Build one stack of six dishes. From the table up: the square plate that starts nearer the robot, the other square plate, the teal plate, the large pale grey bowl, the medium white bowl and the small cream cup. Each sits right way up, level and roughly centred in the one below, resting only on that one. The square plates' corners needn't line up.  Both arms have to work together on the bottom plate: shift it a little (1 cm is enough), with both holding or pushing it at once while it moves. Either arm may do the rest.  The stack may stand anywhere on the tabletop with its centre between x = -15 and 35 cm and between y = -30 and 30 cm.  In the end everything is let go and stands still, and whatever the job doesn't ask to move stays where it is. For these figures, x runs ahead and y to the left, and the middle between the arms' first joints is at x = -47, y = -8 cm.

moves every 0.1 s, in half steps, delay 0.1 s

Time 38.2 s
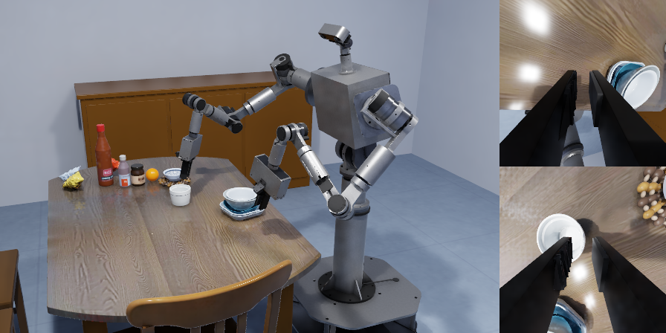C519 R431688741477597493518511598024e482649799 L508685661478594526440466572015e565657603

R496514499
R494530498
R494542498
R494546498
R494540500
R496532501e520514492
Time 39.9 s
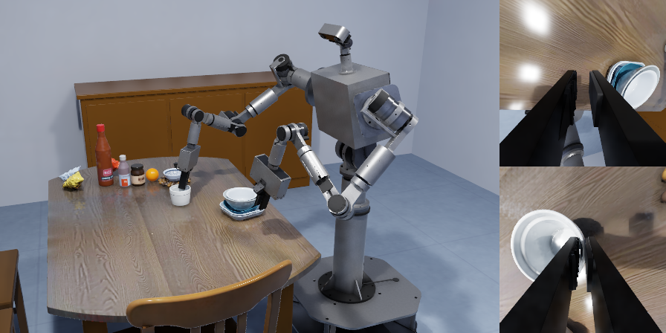C519 R430699741478597493518511598007e486653797 L508685661478594526440466572015e565657603

R533434486
R553414477
R578416467
R595426460e533500439
R609448457e551510436
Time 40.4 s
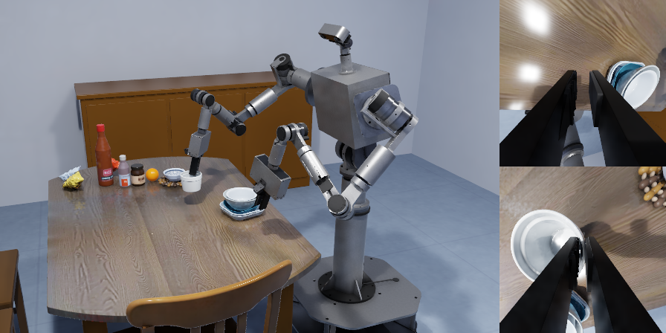C519 R446680736478597494518510598007e488651790 L508685661478594526440466572015e565657603

R618466451
R621480453
R621484453497500503493
R616490457
R611496459
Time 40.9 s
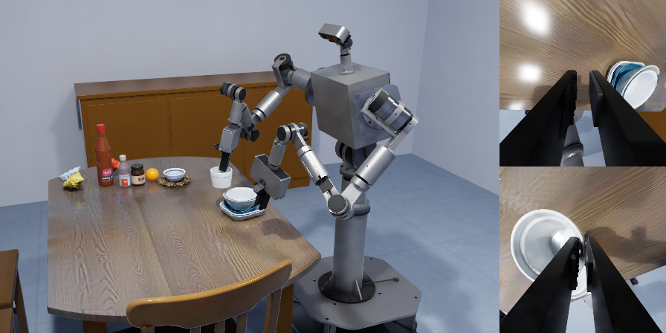C519 R474674725477597492519512597007e500653777 L508685661478594526440466572015e565657603

R581504470e557510472
R555512477e546512485
R528508489
R509502499
R500500500
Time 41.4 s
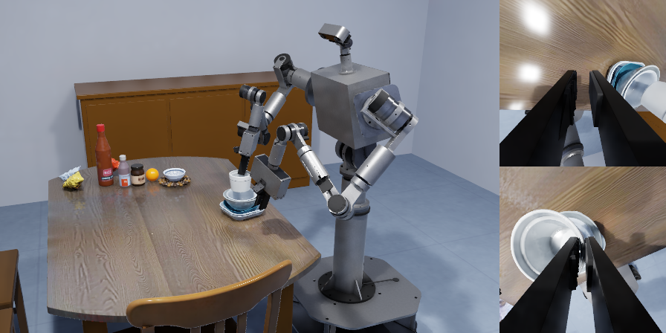C519 R490675719476597492518512598007e511655772 L508685661478594526440466572015e565657603

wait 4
R503518499
R504534499
R504546501
R504554499
R504550501
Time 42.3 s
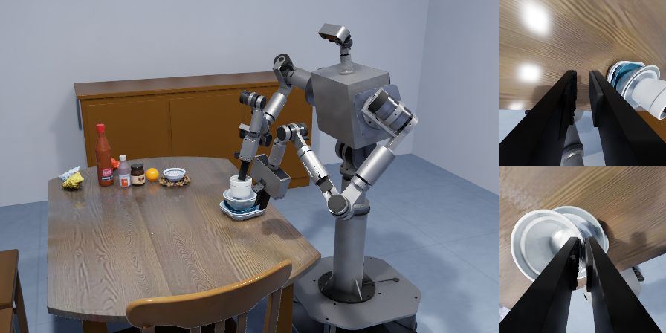C519 R490684718476597491518514597007e513659775 L508685661478594526440466572015e565657603

R504542501
R502526501
R501514503e489504513
R499506502500500500514e487502508
R498502499500498500509
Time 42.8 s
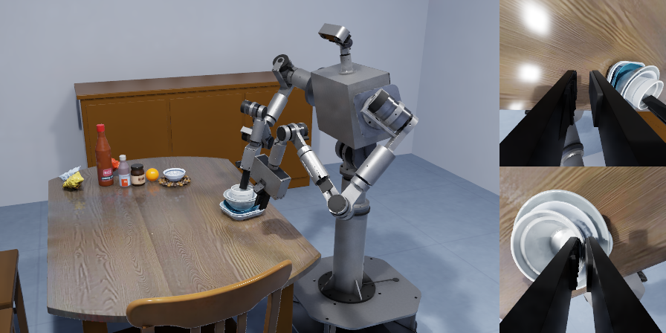C519 R491690718477597491518514597015e515662779 L508685661478594526440466572015e565657603

hold
hold
hold
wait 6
R502492501
R504484501
